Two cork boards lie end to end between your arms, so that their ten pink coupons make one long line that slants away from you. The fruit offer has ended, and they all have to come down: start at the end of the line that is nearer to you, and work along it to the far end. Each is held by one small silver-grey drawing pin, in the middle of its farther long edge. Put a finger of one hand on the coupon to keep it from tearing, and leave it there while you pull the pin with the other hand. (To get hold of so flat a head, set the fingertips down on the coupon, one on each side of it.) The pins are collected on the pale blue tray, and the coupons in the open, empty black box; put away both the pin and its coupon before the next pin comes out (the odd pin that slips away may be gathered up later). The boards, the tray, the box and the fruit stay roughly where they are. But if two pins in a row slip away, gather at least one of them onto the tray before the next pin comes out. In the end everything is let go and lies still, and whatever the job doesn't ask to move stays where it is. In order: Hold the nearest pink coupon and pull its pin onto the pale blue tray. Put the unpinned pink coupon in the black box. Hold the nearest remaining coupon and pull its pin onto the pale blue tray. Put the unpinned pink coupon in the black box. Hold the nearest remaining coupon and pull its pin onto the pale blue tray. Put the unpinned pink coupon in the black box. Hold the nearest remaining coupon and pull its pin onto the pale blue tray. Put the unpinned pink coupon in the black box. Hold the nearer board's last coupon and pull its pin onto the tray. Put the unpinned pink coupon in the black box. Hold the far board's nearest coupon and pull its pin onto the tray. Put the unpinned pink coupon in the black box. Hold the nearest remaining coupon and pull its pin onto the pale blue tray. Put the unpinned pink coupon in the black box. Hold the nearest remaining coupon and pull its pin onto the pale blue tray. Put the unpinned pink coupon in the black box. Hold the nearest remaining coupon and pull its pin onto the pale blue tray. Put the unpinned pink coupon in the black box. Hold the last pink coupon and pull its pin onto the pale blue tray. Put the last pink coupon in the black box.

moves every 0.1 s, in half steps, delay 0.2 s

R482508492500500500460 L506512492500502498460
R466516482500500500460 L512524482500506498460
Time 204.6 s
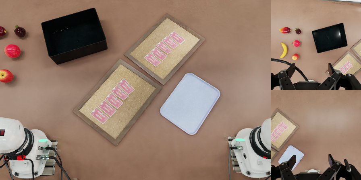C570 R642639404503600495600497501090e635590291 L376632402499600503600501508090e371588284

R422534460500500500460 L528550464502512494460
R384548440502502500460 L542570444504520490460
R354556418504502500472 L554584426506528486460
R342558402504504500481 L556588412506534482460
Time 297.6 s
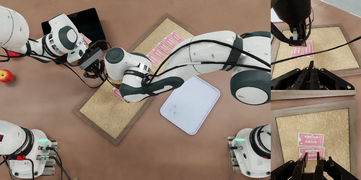C570 R478749339500600500573500432029e578623309 L456741347545575451428498430000e384599313

L554530500492494482500e492544560
L546512520496492488500
L538504528500492490500
L532498530500492492500
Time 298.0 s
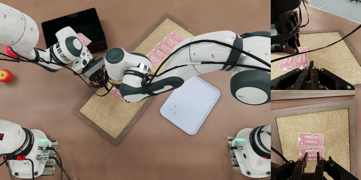C570 R478749339500600500573500432029e578623309 L461749338550566444427497431000e385606322

L530500528500492492500
L528500526500492492500
L528500526500492492500
L524502522500494494500
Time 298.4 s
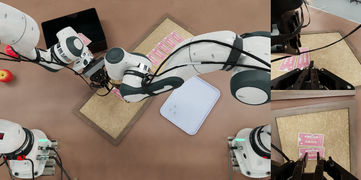C570 R478749339500600500573500432029e578623309 L462749339551566444428497431000e385606323

L516504516500496494500
L510506508
L504504502
hold
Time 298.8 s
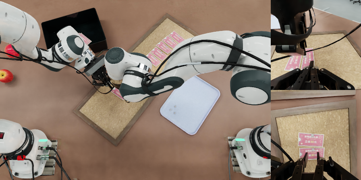C570 R478749339500600500573500432029e578623309 L465749342554564446430499429000e384608325

hold
L498496498
L498496498
L496496500
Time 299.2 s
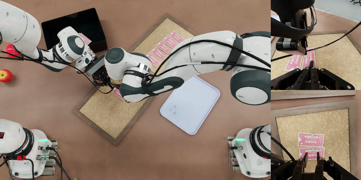C570 R478749339500600500573500432029e578623309 L466750342555564446430500429000e384609326

L496496500
L496496500
L496496500
L496496500
R500518498 L500508496
R502534498 L504520492
R504546498 L508530488
R504554500 L512540482
R502548504 L510542480
R500538508 L508542482
R498526508 L506534486
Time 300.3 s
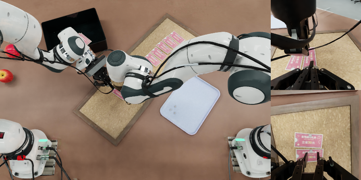C570 R479754337499600499573500432029e577624310 L466751342555564447430501429000e385609327

R496516510 L506528490
R494510510 L508522492e496520520
R494508510 L508520494e494518520
R494508510 L508518494
